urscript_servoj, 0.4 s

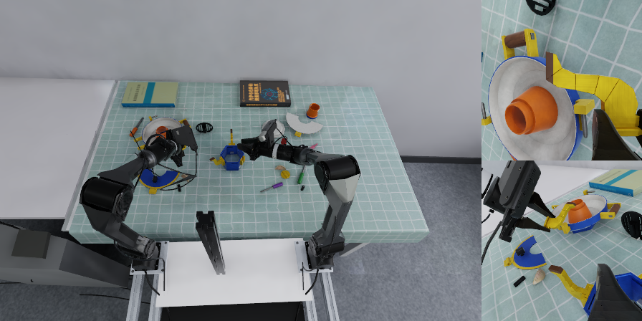R joints 13 109 -53 -69 -59 55, 371 -32 167, 38 90 -23, 85 -43 -31, 28. L joints -19 91 -53 25 25 36, 384 225 114, 56 2 -83, -79 -30 -54, 25. Camera -194 -8 968, 52 -2 -85, -1 -100 2
servoj([0.2190, 1.9102, -0.9177, -1.2070, -1.0226, 0.9625]) # right
rq_move(184) # right
servoj([-0.3285, 1.5826, -0.9274, 0.4291, 0.4401, 0.6254]) # left
rq_move(191) # left

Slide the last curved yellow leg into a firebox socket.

servoj([0.2626, 2.0625, -1.1077, -1.2309, -1.0447, 1.2056]) # right
rq_move(185) # right
servoj([-0.3421, 1.5454, -0.8701, 0.6600, 0.2098, 0.6681]) # left
rq_move(255) # left
